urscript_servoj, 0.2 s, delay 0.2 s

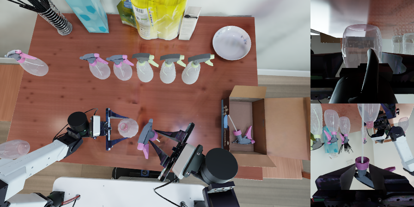R joints 8 65 47 -8 -49 -16, 295 -120 267, 45 85 -27, -87 48 9, 29. L joints -25 112 44 39 56 24, 318 10 77, 12 -95 -28, 99 13 -2, 77. Camera 310 -146 713, 18 7 -98, 6 -100 -6
servoj([0.1482, 1.1376, 0.8290, -0.1416, -0.8506, -0.2827]) # right
rq_move(170) # right
servoj([-0.4407, 1.9593, 0.7684, 0.6888, 0.9791, 0.4170]) # left
rq_move(33) # left

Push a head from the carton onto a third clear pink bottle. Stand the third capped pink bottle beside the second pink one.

servoj([0.2889, 1.2382, 0.8215, 0.2178, -0.9678, -0.2395]) # right
rq_move(255) # right
servoj([-0.4515, 2.0806, 0.7711, 0.8131, 0.9972, 0.4192]) # left
rq_move(150) # left
